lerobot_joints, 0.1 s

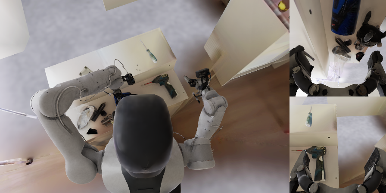R joints -87 -76 121 -128 -48 -25 61, 454 -344 270, 93 25 -27, 26 -97 -2, 120. L joints 132 72 -130 -101 -25 -12 -56, 396 143 198, 3 10 -99, -94 -34 -6, 120. Camera 43 -19 1200, 29 -2 -96, -8 -100 -1
{"right_j1.pos": -86.6, "right_j2.pos": -76.1, "right_j3.pos": 121.4, "right_j4.pos": -128.0, "right_j5.pos": -48.3, "right_j6.pos": -25.2, "right_j7.pos": 61.1, "right_grip.pos": 100, "left_j1.pos": 132.4, "left_j2.pos": 72.1, "left_j3.pos": -130.4, "left_j4.pos": -101.3, "left_j5.pos": -24.8, "left_j6.pos": -11.8, "left_j7.pos": -56.4, "left_grip.pos": 100}

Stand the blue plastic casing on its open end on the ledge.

{"right_j1.pos": -86.6, "right_j2.pos": -76.1, "right_j3.pos": 121.4, "right_j4.pos": -128.0, "right_j5.pos": -48.3, "right_j6.pos": -25.2, "right_j7.pos": 61.1, "right_grip.pos": 100, "left_j1.pos": 138.7, "left_j2.pos": 78.4, "left_j3.pos": -131.9, "left_j4.pos": -94.3, "left_j5.pos": -25.6, "left_j6.pos": -13.3, "left_j7.pos": -58.8, "left_grip.pos": 100}
